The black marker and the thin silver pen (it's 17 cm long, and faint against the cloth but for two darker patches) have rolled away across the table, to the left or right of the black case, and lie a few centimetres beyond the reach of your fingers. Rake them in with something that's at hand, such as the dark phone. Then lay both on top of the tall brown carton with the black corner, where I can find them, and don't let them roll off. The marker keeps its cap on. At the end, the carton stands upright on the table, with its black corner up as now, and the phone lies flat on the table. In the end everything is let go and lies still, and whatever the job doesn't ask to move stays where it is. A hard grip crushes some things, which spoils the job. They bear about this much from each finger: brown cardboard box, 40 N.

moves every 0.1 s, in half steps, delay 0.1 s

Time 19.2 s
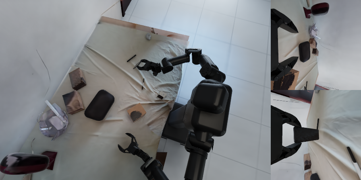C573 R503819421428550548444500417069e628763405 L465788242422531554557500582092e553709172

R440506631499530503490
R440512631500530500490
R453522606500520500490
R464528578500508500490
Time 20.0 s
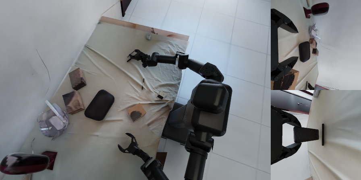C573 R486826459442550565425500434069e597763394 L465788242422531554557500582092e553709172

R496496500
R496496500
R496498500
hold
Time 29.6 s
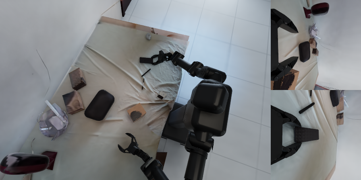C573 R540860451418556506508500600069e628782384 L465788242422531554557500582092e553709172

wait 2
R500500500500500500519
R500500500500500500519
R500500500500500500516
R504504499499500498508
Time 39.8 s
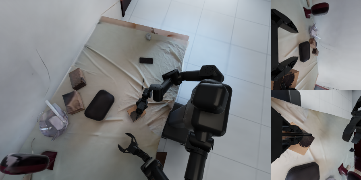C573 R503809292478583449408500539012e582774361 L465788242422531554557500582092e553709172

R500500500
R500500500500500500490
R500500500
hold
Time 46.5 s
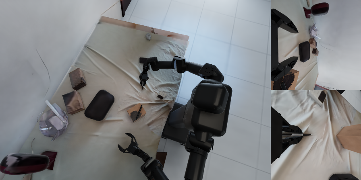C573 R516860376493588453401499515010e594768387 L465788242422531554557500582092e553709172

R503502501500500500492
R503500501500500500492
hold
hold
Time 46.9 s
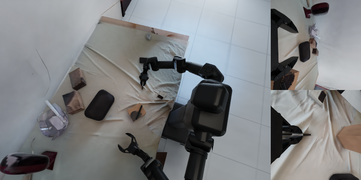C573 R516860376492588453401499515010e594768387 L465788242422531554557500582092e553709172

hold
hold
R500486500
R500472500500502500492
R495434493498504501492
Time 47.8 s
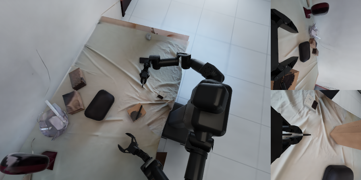C573 R515840374491588454402501521010e605766396 L465788242422531554557500582092e553709172

R478378433499506503492
R472386418500504504492
R469392411501504504492
R467406395500504504492
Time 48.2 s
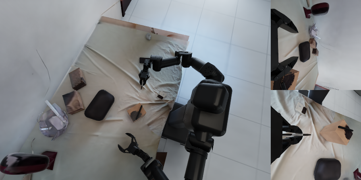C573 R512816360489588454404501527010e603764397 L465788242422531554557500582092e553709172

R464418387500506504492
R466434380501506502492
R464442375501504502492
R465458372500504500492
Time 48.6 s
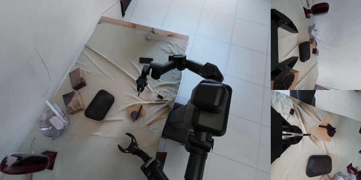C573 R505803341485588455405501532010e593763391 L465788242422531554557500582092e553709172

R463468373501504502492
R463488373501506502492
R462502371500506500492
R472522395500506500492e458492424
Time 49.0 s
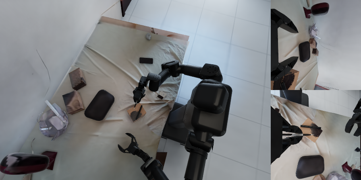C573 R497797311483588456407500537010e576762374 L465788242422531554557500582092e553709172

R477532425e476498443
R488530464
R496526480500502500492
R497516497
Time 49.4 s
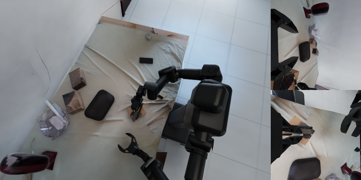C573 R493802298482588456408500539010e571762362 L465788242422531554557500582092e553709172

R499504496
hold
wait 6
R498504501500504500492
R497510499500508500492
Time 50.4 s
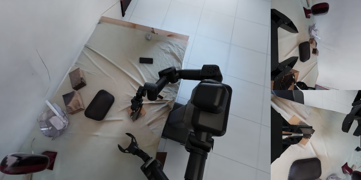C573 R493804297481588457408500540010e572763361 L465788242422531554557500582092e553709172

R501512497499506498492
R502512499
R501514502
R502514499
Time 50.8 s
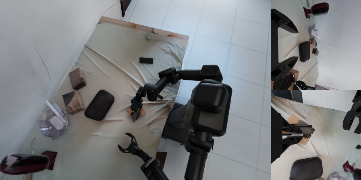C573 R492806297480588457410500543010e572764360 L465788242422531554557500582092e553709172

R502514499e498496507
R502514499e497494510
R500514504
R503514501
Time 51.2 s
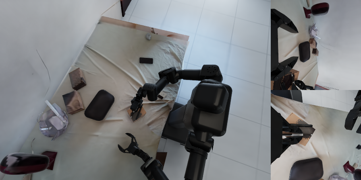C573 R492808297480588457410500543010e573764361 L465788242422531554557500582092e553709172

R504516500
R504518500
R500500500
R500500500500500500492
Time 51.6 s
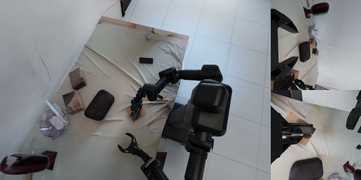C573 R492809297479588457410500543010e573764361 L465788242422531554557500582092e553709172

hold
R502504499
R503504501
R503504501
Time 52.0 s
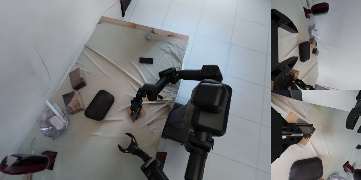C573 R492809297479588457410499543010e573764361 L465788242422531554557500582092e553709172

R503504501500500500515
R503504501500500500515
R503502501499500498512
R503504501499500498505
hold
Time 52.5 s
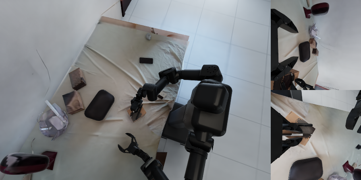C573 R492809297479588457410499543022e573764361 L465788242422531554557500582092e553709172

hold
hold
R501486502
R501474504498502501500
R508448527495506504500
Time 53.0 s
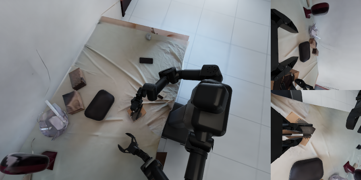C573 R492809297480588457410501543023e573764362 L465788242422531554557500582092e553709172

R516428547491506506500
R526436578490508508540
R537452595490508508540
R544478607490508506540
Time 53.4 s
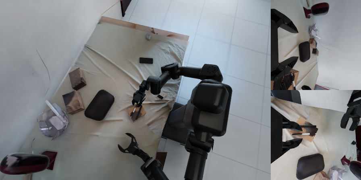C573 R497798310475585453412500548042e579764373 L465788242422531554557500582092e553709172

R544488607490508508540
R538498591491508506533
R530500570493506505521
R519500544495504504509
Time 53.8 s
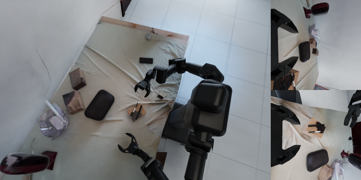C573 R505797331469581450415501553089e594769387 L465788242422531554557500582092e553709172

R512498530
R504496509
R499496503
R499494496
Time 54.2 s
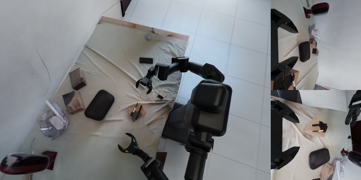C573 R508798336468580449416501555095e600770390 L465788242422531554557500582092e553709172

R499494496
R499494496
R499494498
R497496499
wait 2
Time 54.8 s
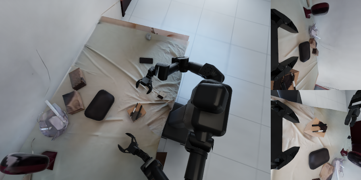C573 R508797336467580449416500554095e600770390 L465788242422531554557500582092e553709172

hold
hold
hold
hold
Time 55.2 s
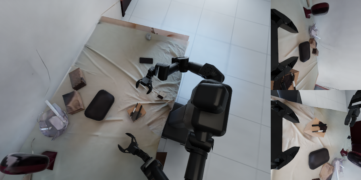C573 R508797336467580449416500554095e600770390 L465788242422531554557500582092e553709172

hold
hold
hold
hold
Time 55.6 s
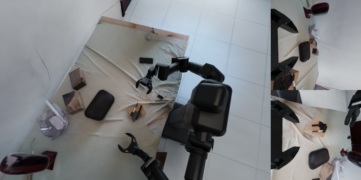C573 R508797336467579449416500554095e600770389 L465788242422531554557500582092e553709172

hold
hold
hold
hold
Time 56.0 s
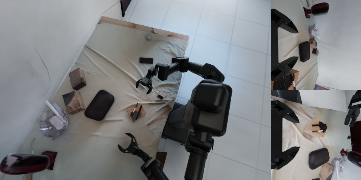C573 R508797336467579449416500554095e600770389 L465788242422531554557500582092e553709172

done
